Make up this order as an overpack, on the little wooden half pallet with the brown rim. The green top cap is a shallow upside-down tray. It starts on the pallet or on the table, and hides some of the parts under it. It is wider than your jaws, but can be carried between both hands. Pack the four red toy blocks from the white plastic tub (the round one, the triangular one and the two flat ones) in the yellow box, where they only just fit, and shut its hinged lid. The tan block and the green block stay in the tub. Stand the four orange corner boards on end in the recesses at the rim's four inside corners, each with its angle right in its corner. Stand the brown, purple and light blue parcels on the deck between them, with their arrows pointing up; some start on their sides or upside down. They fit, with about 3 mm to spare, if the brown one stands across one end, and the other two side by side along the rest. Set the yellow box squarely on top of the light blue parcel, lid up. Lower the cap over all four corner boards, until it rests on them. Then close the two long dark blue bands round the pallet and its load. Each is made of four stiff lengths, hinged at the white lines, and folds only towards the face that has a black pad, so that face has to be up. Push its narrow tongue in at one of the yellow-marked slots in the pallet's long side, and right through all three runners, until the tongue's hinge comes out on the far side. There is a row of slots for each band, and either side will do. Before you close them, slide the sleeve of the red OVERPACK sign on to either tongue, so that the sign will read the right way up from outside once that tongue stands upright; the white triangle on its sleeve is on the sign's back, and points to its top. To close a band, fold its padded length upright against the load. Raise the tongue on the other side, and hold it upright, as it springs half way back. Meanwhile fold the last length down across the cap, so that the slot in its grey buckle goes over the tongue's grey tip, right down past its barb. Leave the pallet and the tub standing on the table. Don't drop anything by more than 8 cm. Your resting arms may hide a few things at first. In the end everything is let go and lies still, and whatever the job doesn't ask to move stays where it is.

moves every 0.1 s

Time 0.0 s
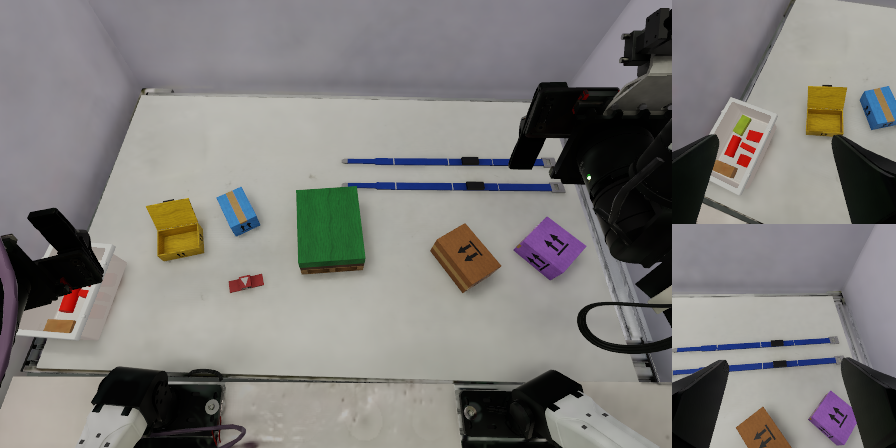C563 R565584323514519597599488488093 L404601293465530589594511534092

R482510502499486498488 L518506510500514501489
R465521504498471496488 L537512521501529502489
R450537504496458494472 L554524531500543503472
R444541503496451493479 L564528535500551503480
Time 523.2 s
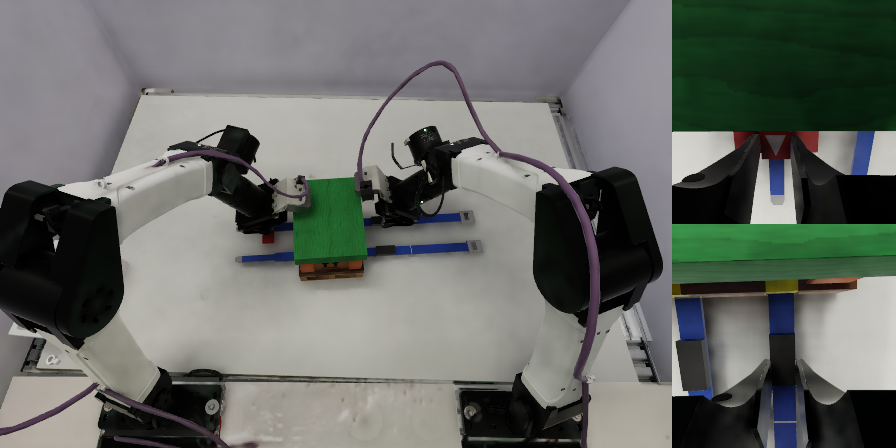C563 R522675337438579497493499600020 L462673334545589506507503400023

R500500500500499501517 L500500500500501500515
R500500500499499501514 L500500500500501500513
hold
hold
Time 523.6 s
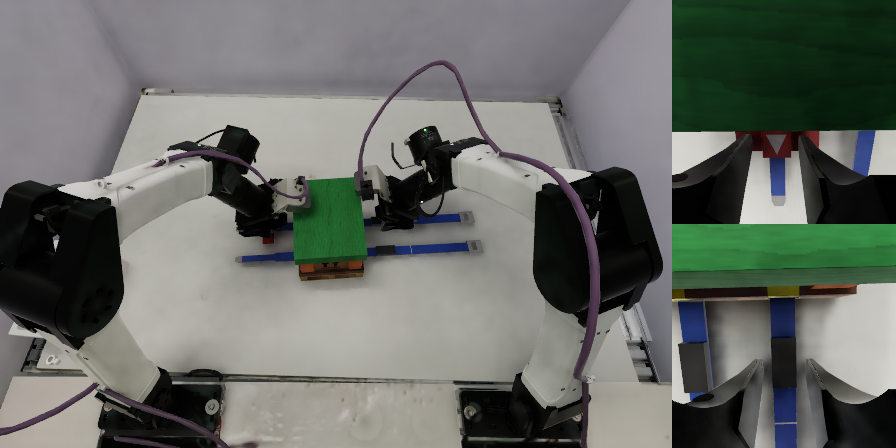C563 R521675337437578496493499600035 L462673334545589506506504400036

R502501501
R502501501
R507495499 L495496496498500500500
R512488499499499499500 L490493491496501501500
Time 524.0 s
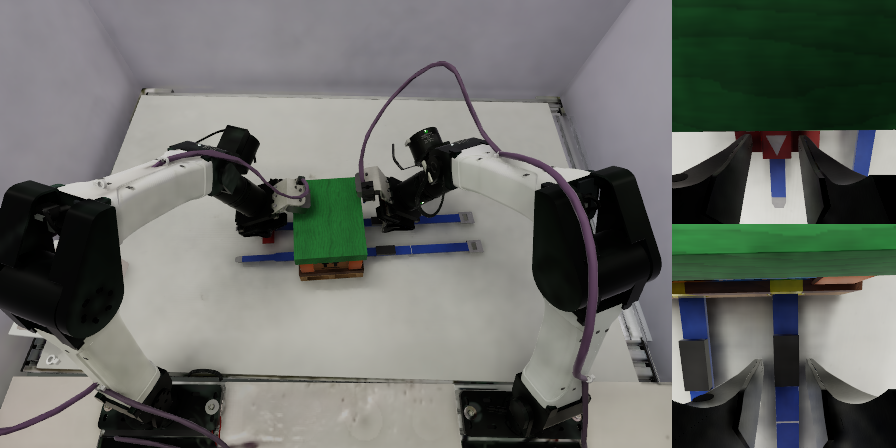C563 R522676337438578495492500600035 L462673334545589505505503400036

R515473499499498501500 L488482487495502499500
R516458499500497504500 L487469487495503496500
R518445498501497506500 L491457483497503488500
R520436495503497506500 L495451478498504481500
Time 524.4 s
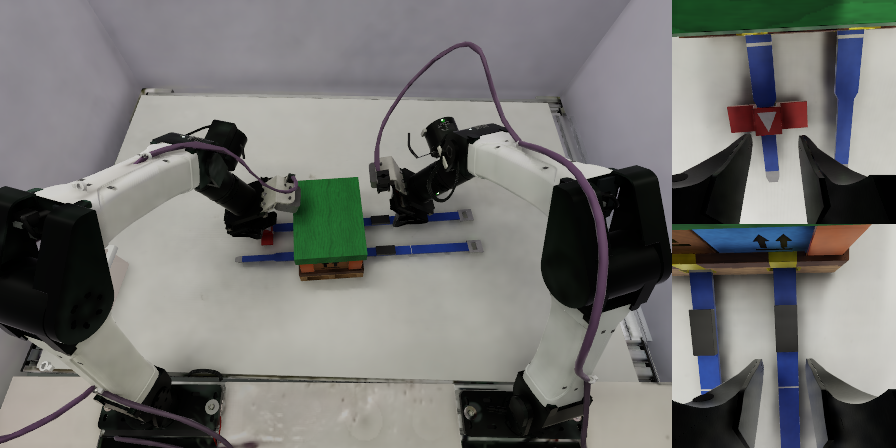C563 R528669338436576493492502600035 L458667331548588501503500400036

R539453485503497502507 L489460465503504470500
R556476476503496497507 L482472454507504462500
R573497468501496493513 L470500444502500468500
R582510463499496490508 L468517447499498477500
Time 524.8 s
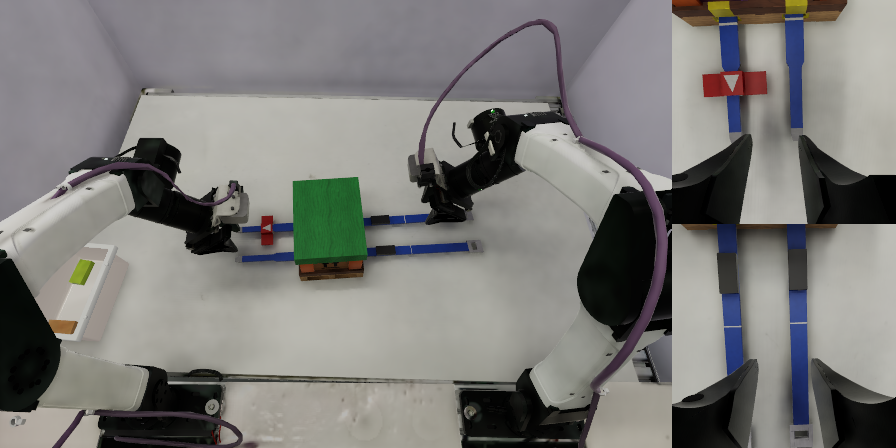C563 R545662334436576496492499600046 L447660319570571506506503400036

R582511464499496489508 L487526471498500486500
R580507465501495490500 L503530488498501491500
R571506469500497491500 L511520499499502494500
R563508471497499492500 L510515502499501495500
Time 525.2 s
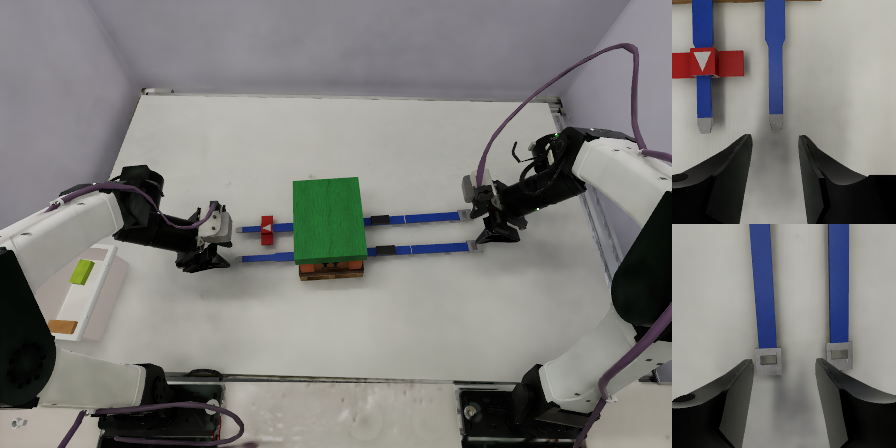C563 R569665326440580497495500600051 L444666315574567507507503400036

R541517481498498493500 L507509499498500496500
R522524488500497494500 L506506496497500496500
R508523490499496495500 L506507493495500496500
R503517494499496495500 L506507491495500496500
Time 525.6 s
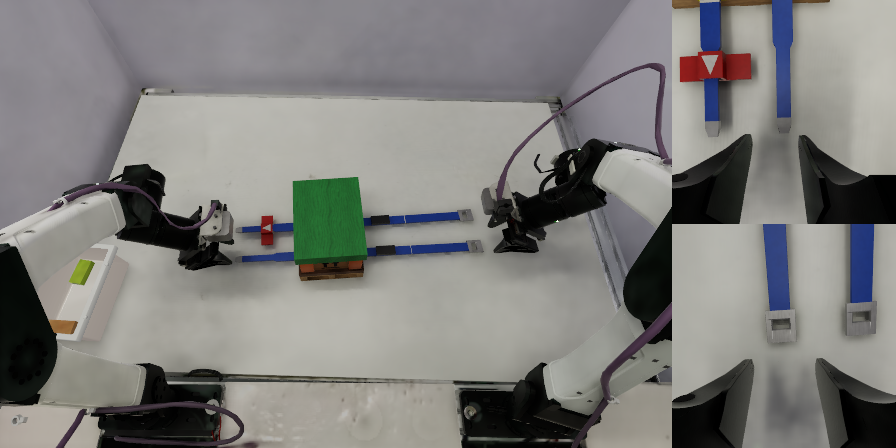C563 R577669324441581498496499600051 L445666316575566508506504400036

R504510496499497495500 L505507492495500497500
R503506495499498496500 L504504494496500498500
R503506493498498496500 L502501498
R502506493497498496500
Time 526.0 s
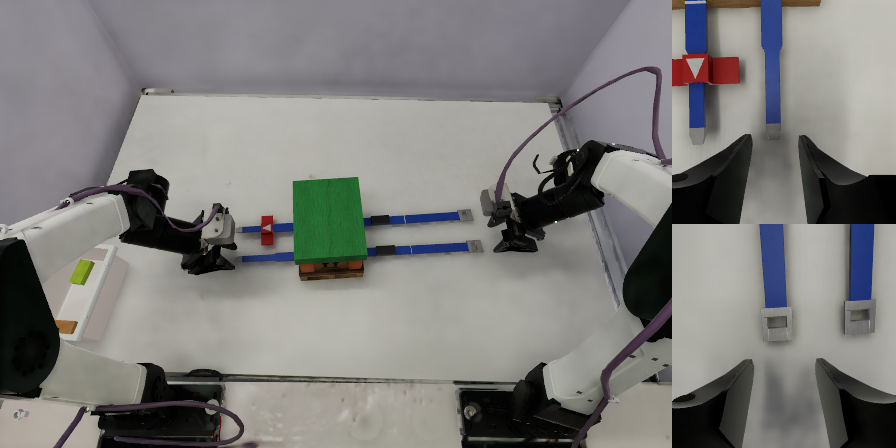C563 R577670324442582498495498600051 L446668315577564505506501400036

R502505493497498497500
R501503495498499498500
R500502496
R499501496
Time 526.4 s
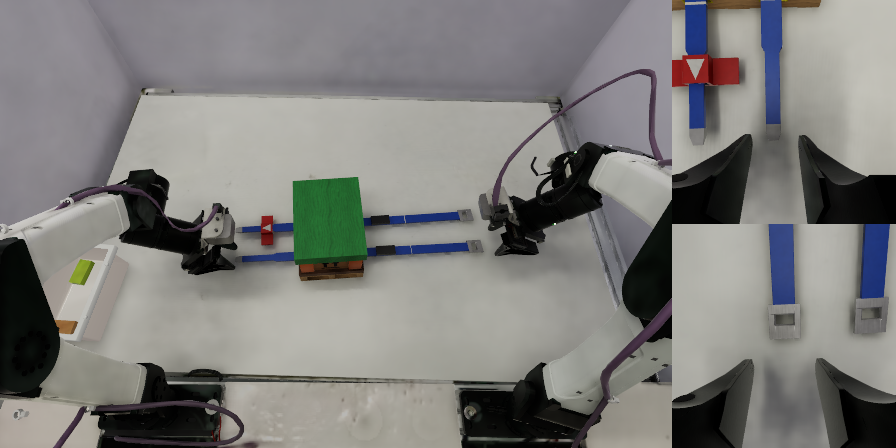C563 R578672323444583496494500600051 L446668315577564505506501400036

hold
hold
hold
hold
hold
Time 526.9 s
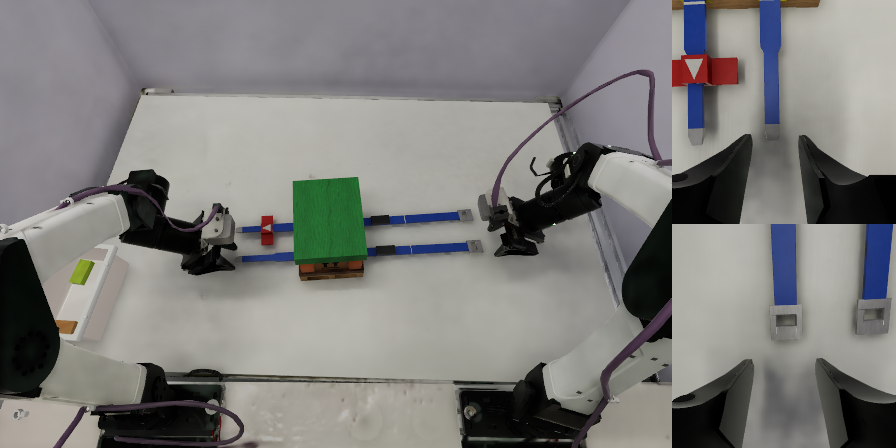C563 R578672323445583496494500600051 L446668314577564505506500400036

hold
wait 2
R489502503502501500500
R478505506504502500500
R476508506505501500500 L507507507502499500500
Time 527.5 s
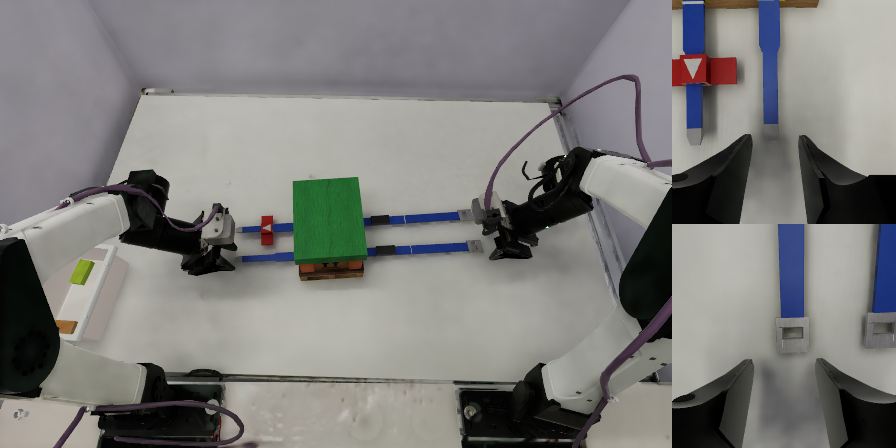C563 R574674321445583493492503600051 L446668314577564505506500400036

R480506509507500500500 L515514513503498500500
R490505511507502501500 L520518509502499500500
R496507509505503501500 L520520502501500500500
R498504508504503501494 L511515499500499500494
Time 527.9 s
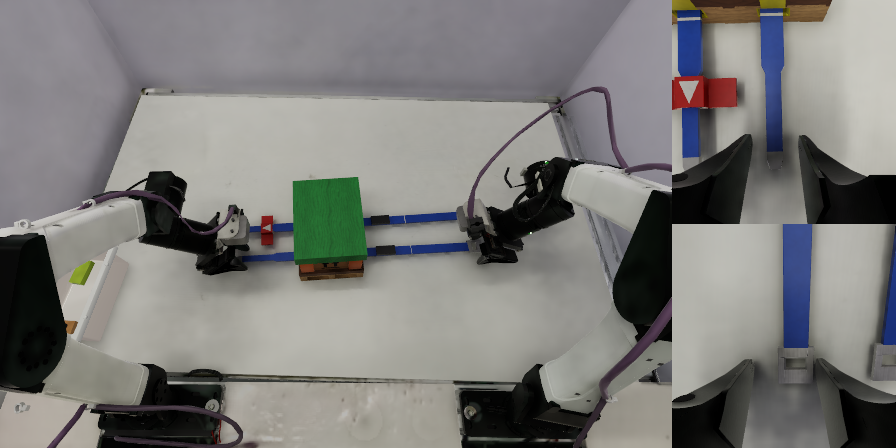C563 R570678321446584494491501600050 L452672315577564504506500400036

R499500508503503502494 L504509501501499500494
R499498509503502502487 L500506502502499500487
R499498508503502502487 L500505501502499501487
R498498508503502502487 L500505500501499501487
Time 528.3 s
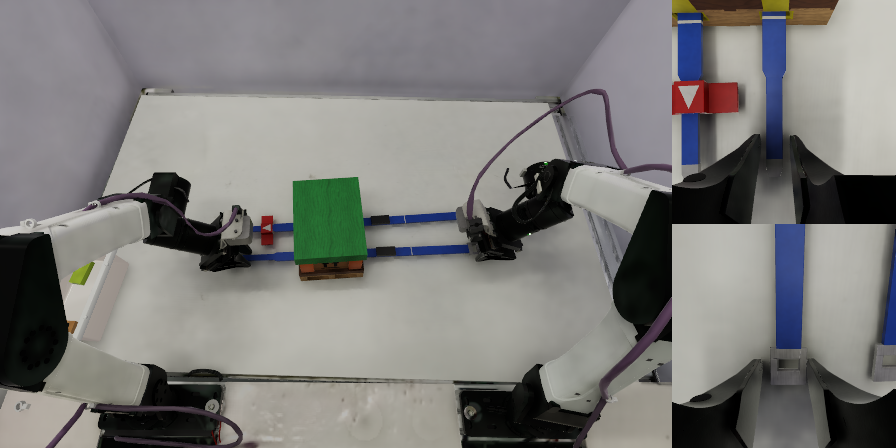C563 R570678321446584495491501600035 L453673316577564505507500400020

R498497508503502502487 L500505499501500501488
R498497506502502502490 L500504498501500501490
R498498505502501501493 L499502499501500501493
R498498504501501501495 L499502499501500501495
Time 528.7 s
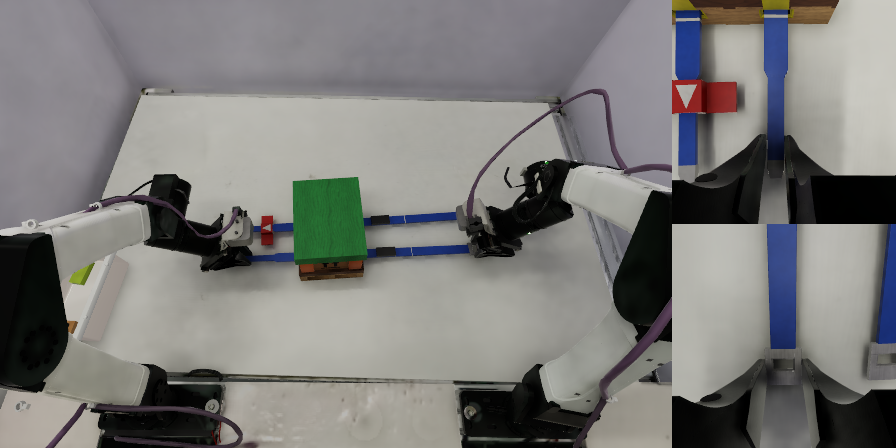C563 R570678322445584496492500600028 L453673316577564506507500400013

R498498504501501501495 L499502499
R499498504502501501495
R499498504502500501505 L499501499500500501504
R499498503
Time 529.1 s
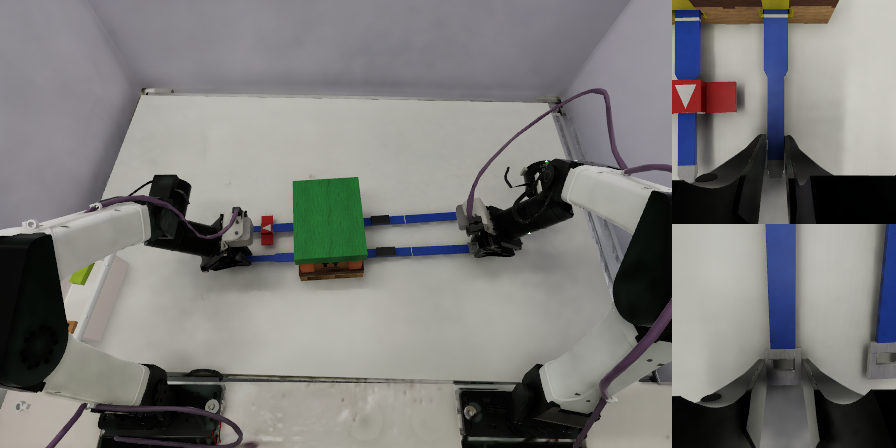C563 R570678322445584496493500600028 L453673316577564506507500400013

R499498503 L492491496496497518500
R499499503 L484481494492494535500
R499498503 L486469495492494545500
R499498501 L488460497494494548500
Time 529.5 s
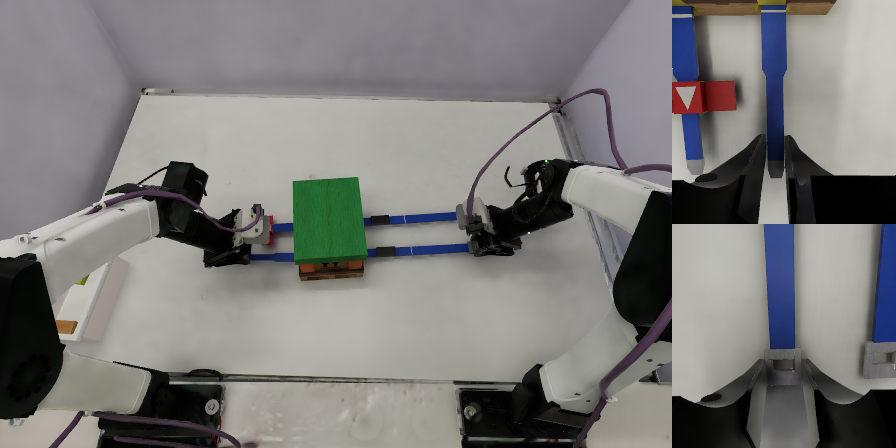C563 R570678322445584497493499600028 L453669315558581503507499400013

R499499501 L501466500497497539500
R499499501 L512473503499500530500
L509482503499500519518
L505489504499500510518
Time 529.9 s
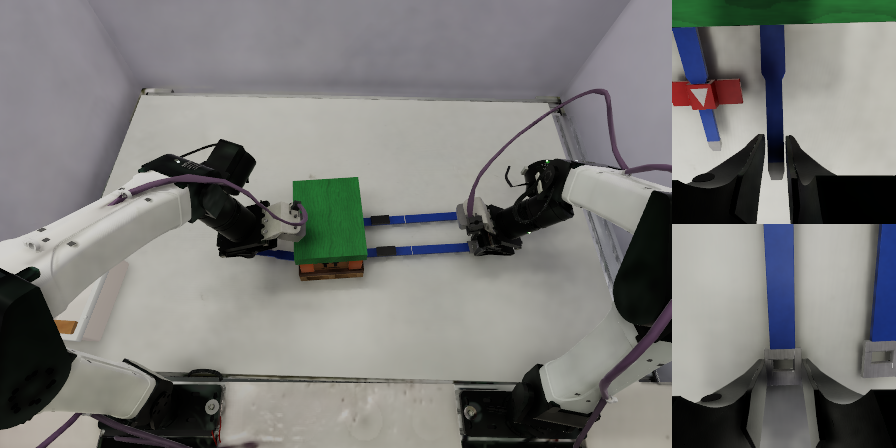C563 R570678323445583498493498600028 L458663315533594502505500400022

L500494502499499504515
L494493504501498504500
L494492506502498503500
L494492507502498503500
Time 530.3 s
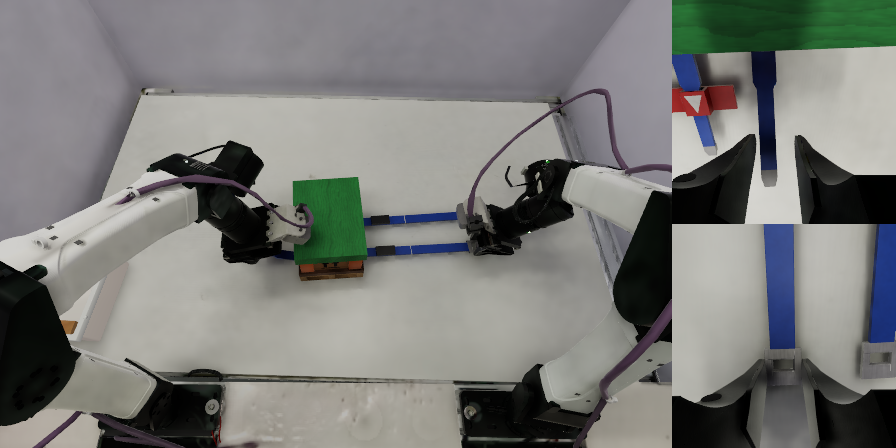C563 R570678323444583498493498600028 L458663314531595501505499400030

L496493507502499502500
L497495506
L497498503
L492501499500501501500
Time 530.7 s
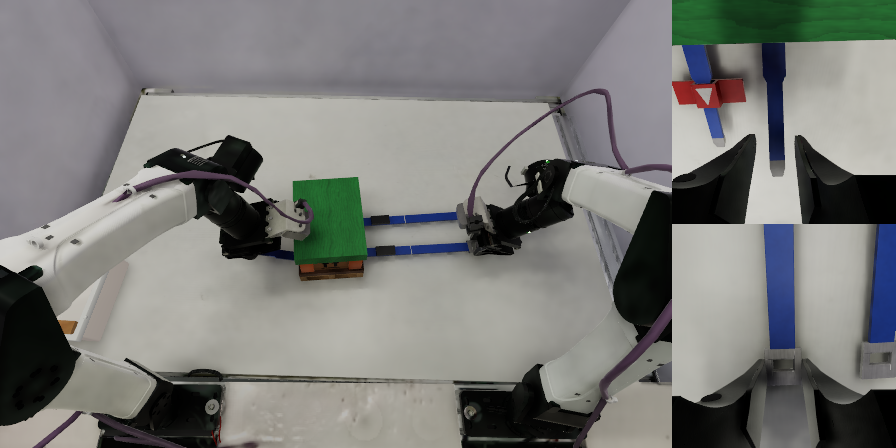C563 R570678323444583498493498600028 L457661316530595502506501400030

L488503496500503500500
L481503491499504496500
L476503485497505492500
L473503483495496488500
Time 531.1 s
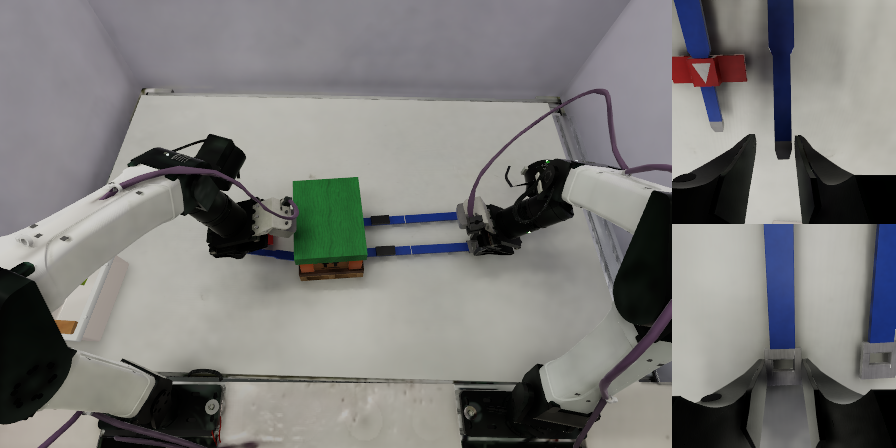C563 R570678323444583498493498600028 L450662316530595502508499400030

L476500484494489484500
L490499494494475479495
L503498502493464474495
L512499504491459472492
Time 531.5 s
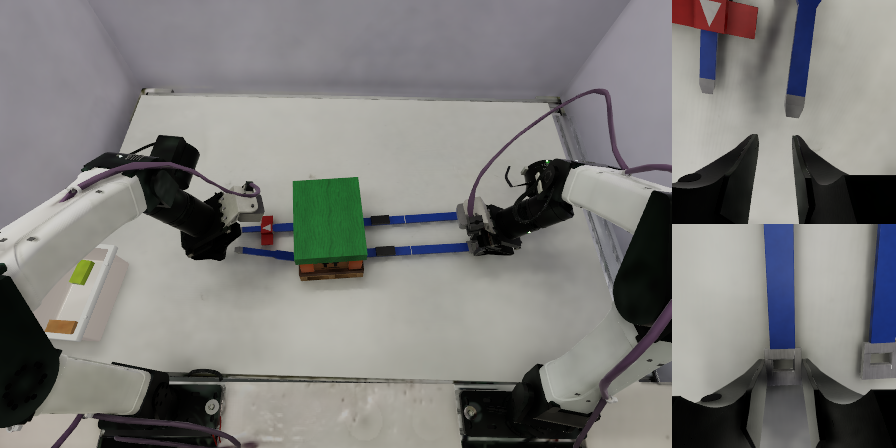C563 R570678323444583498493498600028 L442662316542590506534490407025

L515498506490456471500
L513497505489456470493
L512495505489456470500
L511494505490456470493
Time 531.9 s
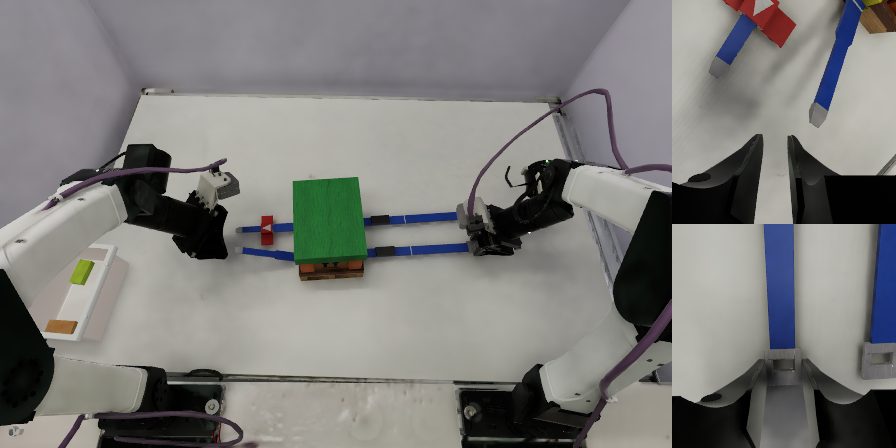C563 R570678323444583498493498600028 L441663317555582517568469433018

L511493506490456470500
L510492507491456470493
L508492508491457471500
L507492509491457471500
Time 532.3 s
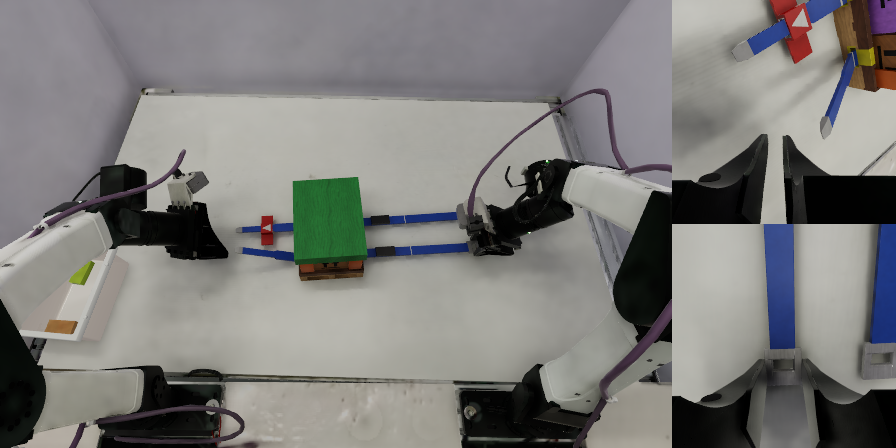C563 R570678323444583498493498600028 L440665317559573534580446475010

L506491509492457471500
L502496509492455475500
L499499510493454478500
L499500508493461483495
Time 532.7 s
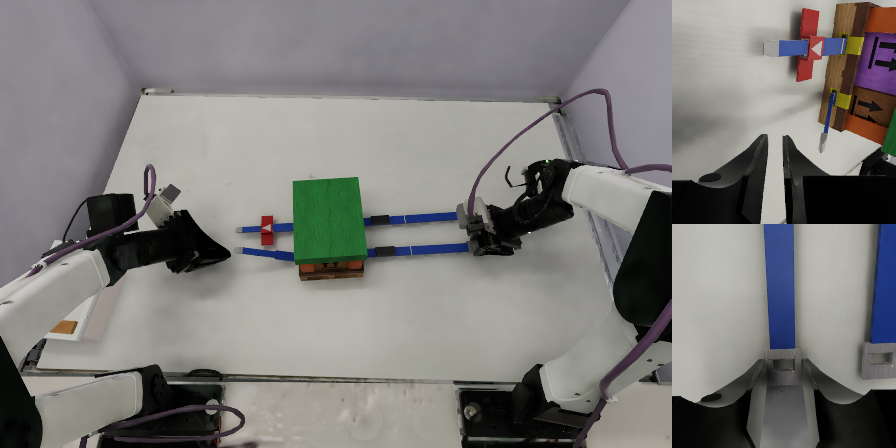C563 R570678323444583498493498600028 L440666316555567550570430517008

L497501506493468487495
L497499506497480492495
L498499505500488495500
L499500503502494498500
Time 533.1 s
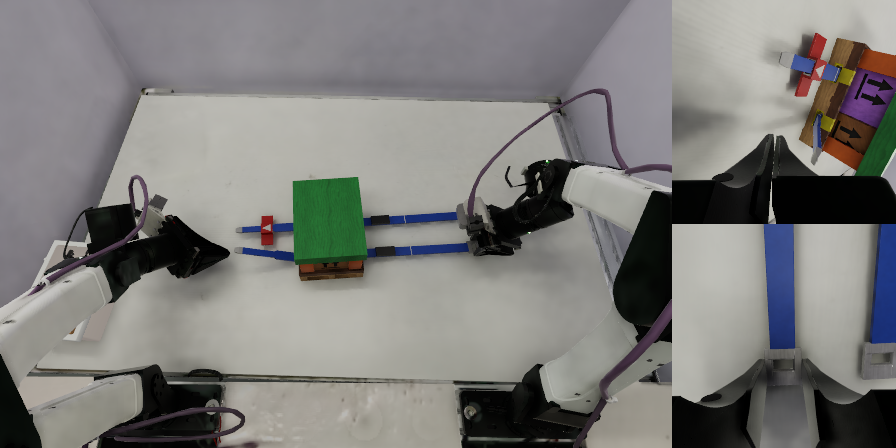C563 R570678323444583498493498600028 L439666317548567556558427537000

L500500501503497499500
L500501500504499500500
L501501499504500500500
L501500500504501500500
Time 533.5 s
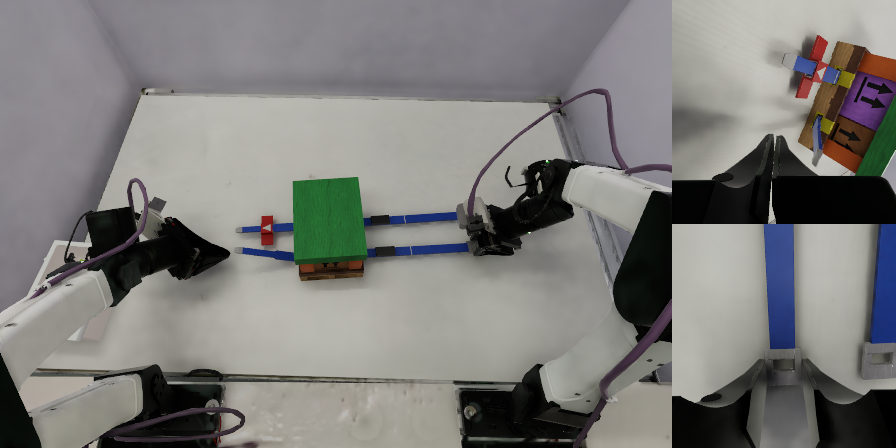C563 R570678323444583498493498600028 L439667317548567557557427538000

L500498502503501500500
L500498502
hold
hold
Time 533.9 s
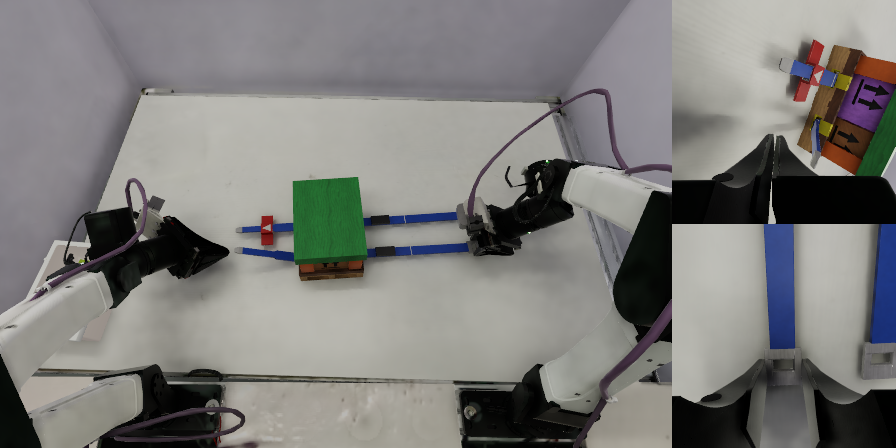C563 R570678323444583498493498600028 L439667318547565559557426536000

L502500499
L502500498
L502500498
L502500498
L501500498
L501500498
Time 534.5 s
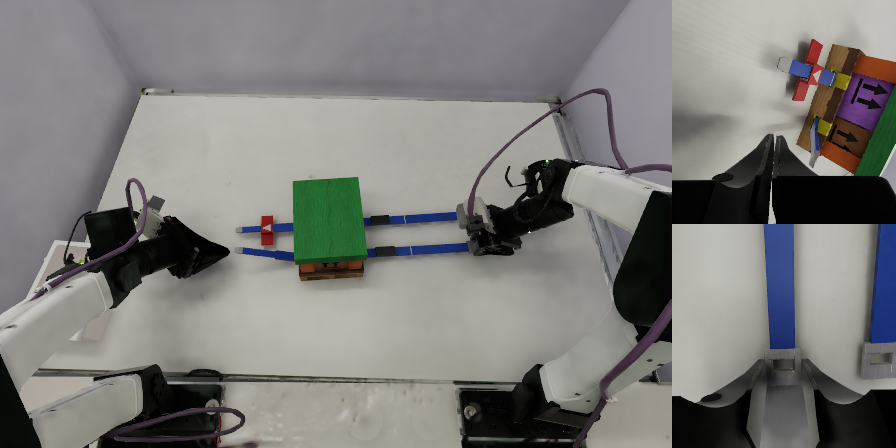C563 R570678323444583498493498600028 L439666318548565559557426536000

hold
hold
hold
L511506501
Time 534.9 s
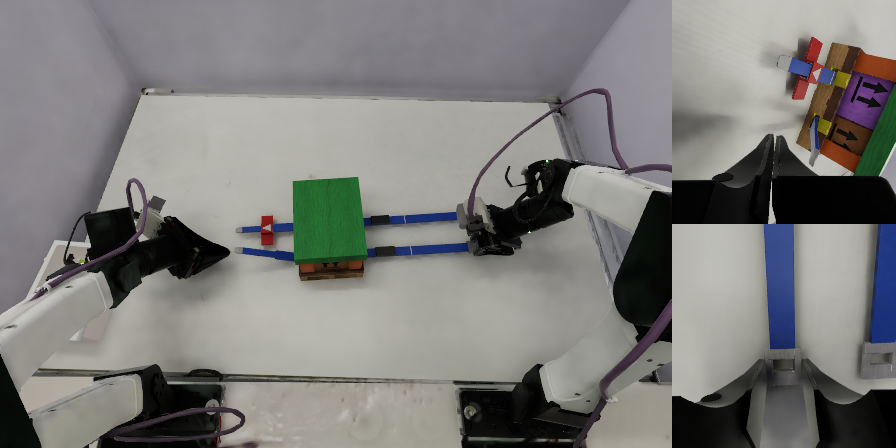C563 R570678323444583498493498600028 L439666318548565559557426535000

L522511504499500501500
L532513504498499500500
L537513506497496501500
L526502505497490501500
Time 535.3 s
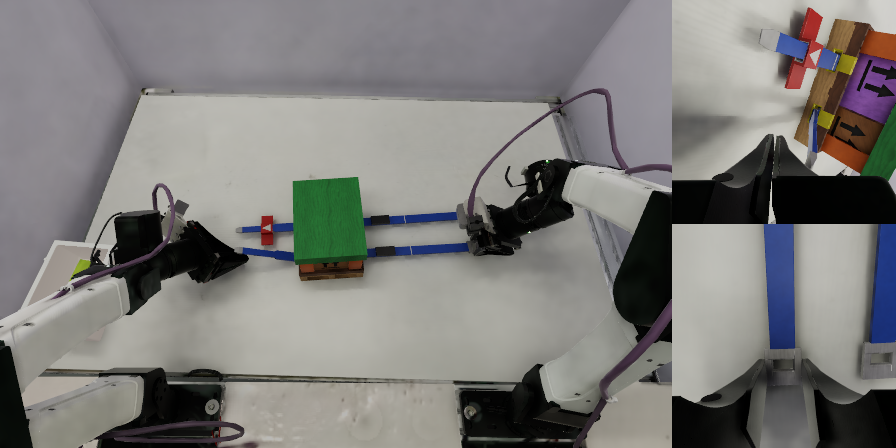C563 R570678323444583498493498600028 L450670315552566554559427534000

L517491504498485502500
R500500500500500500504 L510478510504480501500
L510469516510477501500
L515470518513475500500
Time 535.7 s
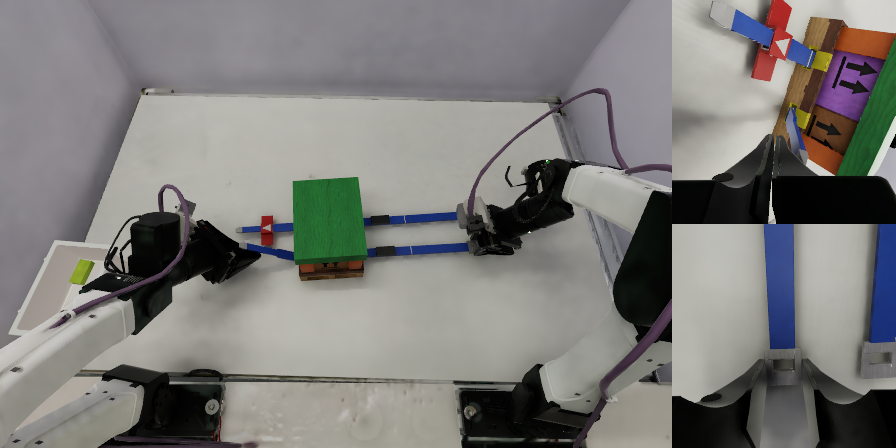C563 R570678323445583498493498600028 L456663315545564562556425536000

L517472521515473499500
L520480519514473499500
L522484519514473499500
L522484519514476498500
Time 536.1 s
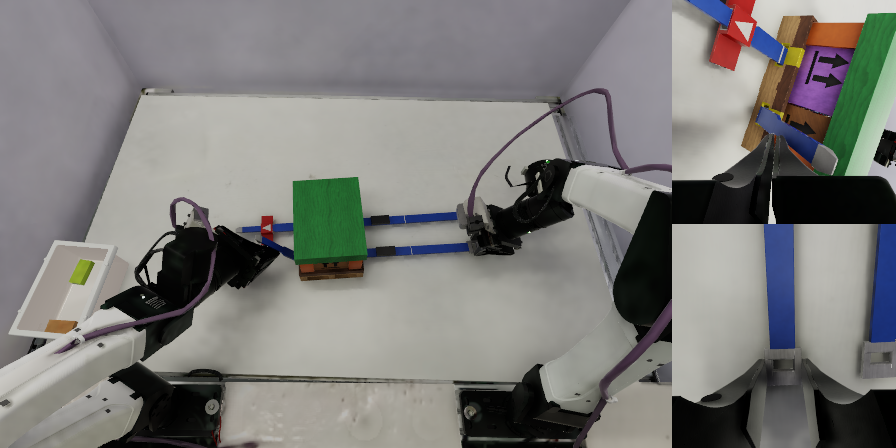C563 R570678323445583498493498600028 L466661314535559573554424536000

L520483520513480497500
R506486496497501493500 L513485519511483497500
R513471493495501486500 L509488516509486497500
R511461492495501483500 L505487515508488497500
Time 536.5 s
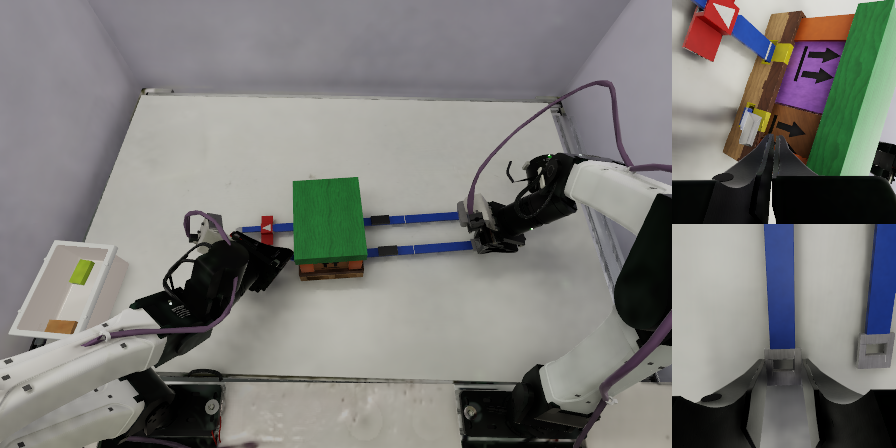C563 R571673323450586497492499600028 L471661315528556578551422537000

R506458490496502483500 L502486514507490497500
R498459486495504484500 L500485514506491497500
R494458485495506484500 L500486513506493497500
R487456487496506483500 L501487512505494497500
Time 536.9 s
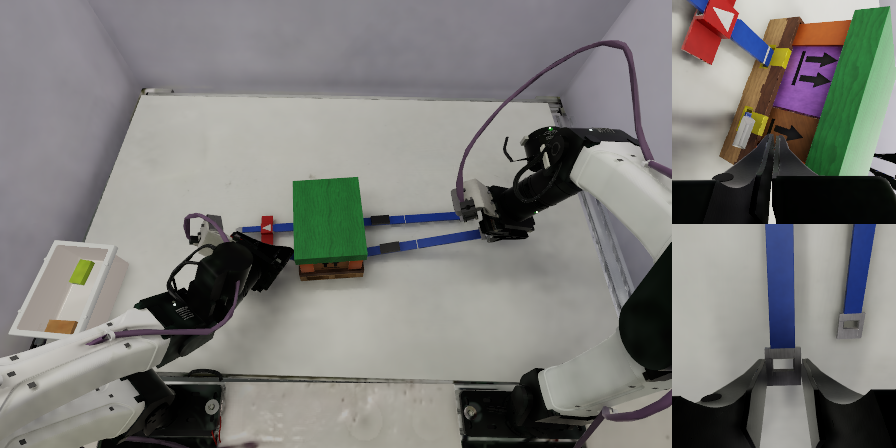C563 R570659323464593498492499600028 L471661316526554580550422537000

R482456488497506484500 L501487512505494497500
R475461489497507484500 L501489510504495498500
R471466490497507485500 L502490508504496498500
R466473491498507485500 L502491506503498499500
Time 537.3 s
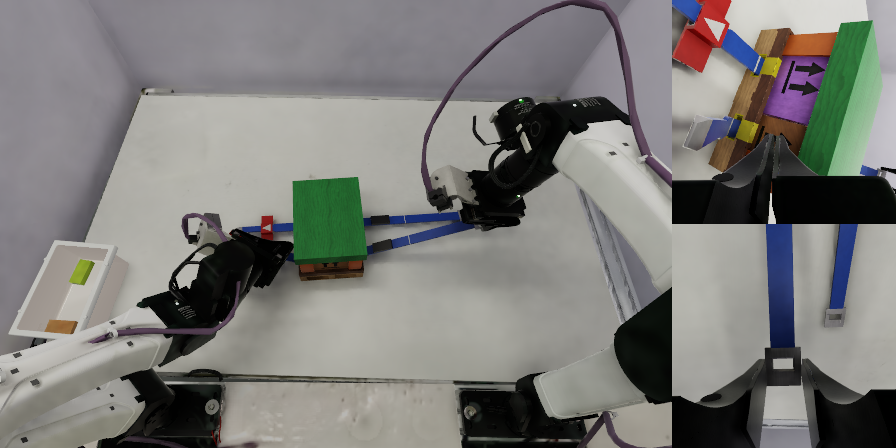C563 R561645322479598500492498600028 L471659318523551583547420537000

R463477492498507485500 L501494504
R459484493498506488500 L500498501
R455489495498505490500
R455495496497504494500 L500503499
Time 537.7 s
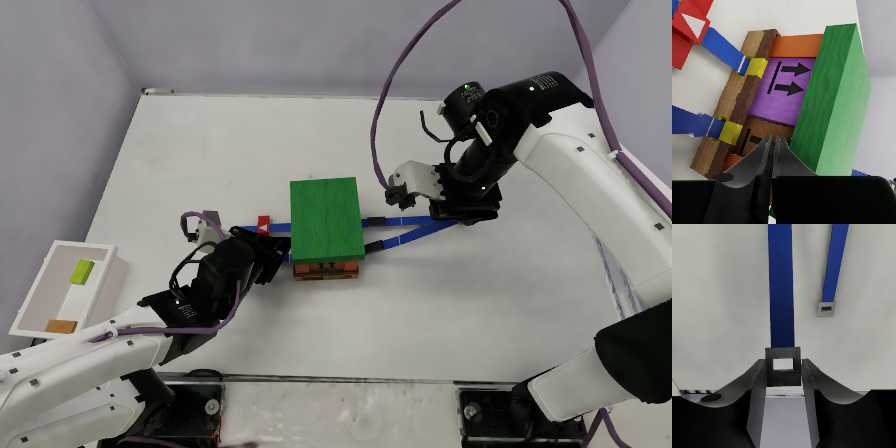C563 R550636320494600501493498600028 L471657319522549584546419536000

R454498496496503498500 L501503498
R449505499496502503500 L502503498
R444511502497500506500 L502502498
R452516503497500507500 L502502498
